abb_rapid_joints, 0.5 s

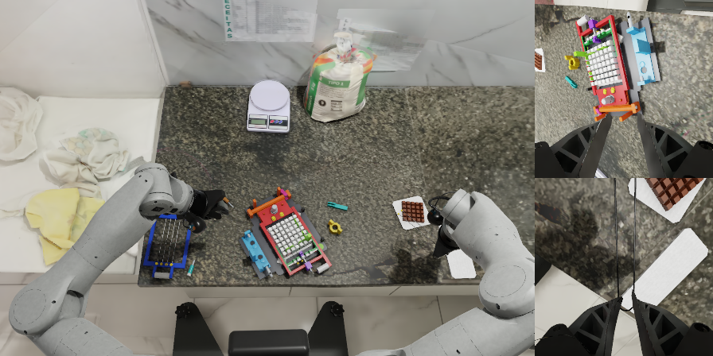R joints 54 -43 -99 -87 70 31 37, 372 -518 129, 2 -19 -98, 68 -72 15, 16. L joints 20 -33 -23 -100 3 -36 -66, 444 106 212, 13 -54 -83, -20 81 -55, 31. Camera 8 12 1236, 47 -2 -88, -2 -100 2
T_ROB_R: MoveAbsJ [53.9,-43.1,-99.4,-87.3,69.6,31.0,36.9], vmax, fine, tool0;
T_ROB_R: g_MoveTo 15.5;
T_ROB_L: MoveAbsJ [19.7,-32.7,-22.6,-99.8,3.1,-35.9,-65.8], vmax, fine, tool0;
T_ROB_L: g_MoveTo 30.5;

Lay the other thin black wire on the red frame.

T_ROB_R: MoveAbsJ [56.2,-48.3,-97.5,-100.4,59.7,25.0,30.0], vmax, fine, tool0;
T_ROB_R: g_MoveTo 12.4;
T_ROB_L: g_MoveTo 31.2;
